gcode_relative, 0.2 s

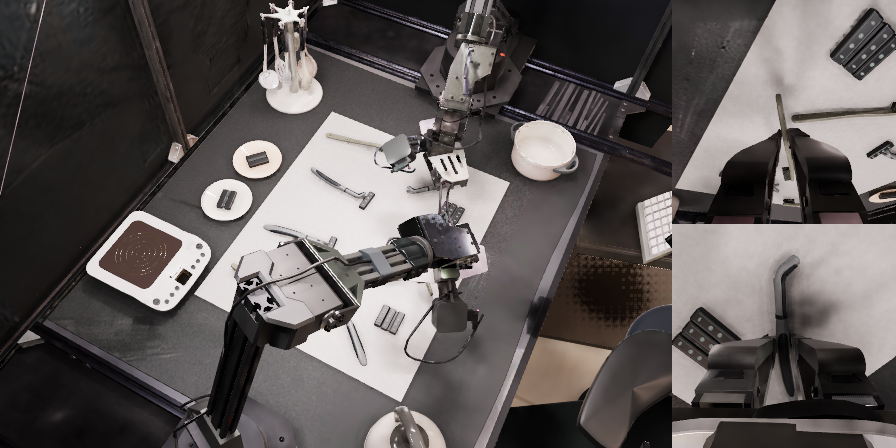R -59 -165 19, 1 1 -100, 69 -72 -1, 10. L -120 42 49, 25 -26 -93, 81 58 6, 3. Camera -244 589 989, 27 -49 -83, -88 -48 0

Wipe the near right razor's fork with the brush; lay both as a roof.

T1 G91 G1 X0.4 Y-0.6 Z0.0 A-0.3 B-0.2 C0.0 S22.2
T2 G91 G1 X0.0 Y0.0 Z0.0 A0.0 B0.0 C0.0 S0.0
